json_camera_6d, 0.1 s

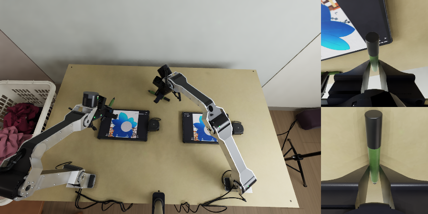R -18 -74 904, -42 19 89, -50 77 -39, 14. L -270 3 807, 12 -18 98, -93 -36 5, 15. Camera 792, 2 -44 -90
{"right": {"position": [-0.018, -0.074, 0.904], "rotation": [0.761, 0.606, 0.231, -0.496, 0.773, -0.395], "gripper": 0.014}, "left": {"position": [-0.270, 0.003, 0.807], "rotation": [-0.340, 0.917, 0.210, -0.932, -0.358, 0.054], "gripper": 0.015}}

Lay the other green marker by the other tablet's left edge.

{"right": {"position": [-0.017, -0.075, 0.896], "rotation": [0.766, 0.602, 0.224, -0.495, 0.775, -0.393], "gripper": 0.006}, "left": {"position": [-0.322, 0.039, 0.788], "rotation": [-0.175, 0.963, 0.207, -0.985, -0.169, -0.046], "gripper": 0.007}}
